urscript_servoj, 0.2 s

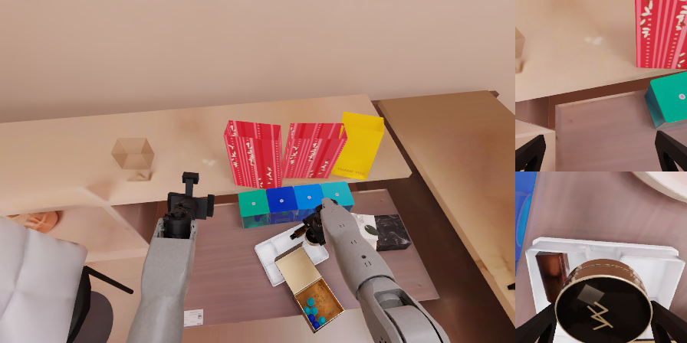R joints -21 1 9 42 -82 -20 -58, 575 -150 95, 4 3 -100, -87 -49 -5, 73. L joints -6 8 0 -101 0 45 1, 585 277 366, 76 6 -64, -3 -99 -12, 89. Torso joints -63. Base. Camera 162 57 1070, 60 2 -80, 1 -100 -2
servoj([-0.3629, 0.0118, 0.1498, 0.7254, -1.4364, -0.3532, -1.0040]) # right
rq_move(49) # right
servoj([-0.1118, 0.1404, 0.0032, -1.7708, -0.0038, 0.7911, 0.0253]) # left
rq_move(3) # left
set_torso([-0.063])
set_base([0.000, 0.000, 0.0000])

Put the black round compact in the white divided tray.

servoj([-0.3761, 0.0133, 0.1567, 0.6867, -1.4270, -0.3428, -0.9739]) # right
rq_move(66) # right
set_base([0.000, 0.000, 0.0002])
